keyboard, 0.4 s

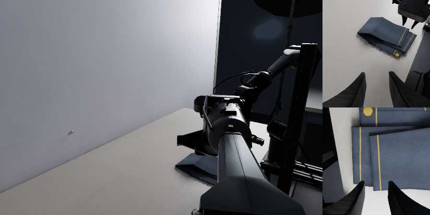R 279 424 784, -2 100 -1, -77 -1 63, 30. L 123 280 544, 8 64 76, 99 0 -11, 30. Camera 513, 0 30 95, 100 0 0

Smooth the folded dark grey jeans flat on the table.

R> d4 f6 s2 q2 l1
